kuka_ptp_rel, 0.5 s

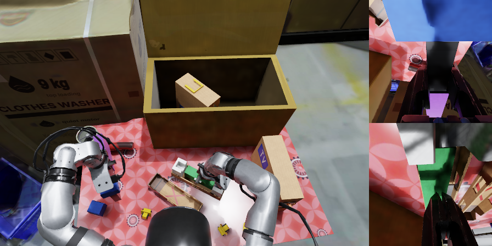R joints -105 -40 111 11 -83 -40 -12, 313 -56 54, 14 25 -96, -88 48 0, 3. L joints -130 79 -124 29 -1 -69 -63, 290 267 190, 15 6 -99, -37 93 0, 22. Camera 3 0 899, 55 1 -83, 0 -100 0

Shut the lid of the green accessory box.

R: PTP_REL {A1 -10.44, A2 -10.06, A3 -0.27, A4 -6.94, A5 2.55, A6 -7.78, A7 -4.68}
R: GRIP(2.0)
L: PTP_REL {A1 -3.09, A2 5.77, A3 7.06, A4 -15.69, A5 12.74, A6 -1.97, A7 6.30}
L: GRIP(0.0)
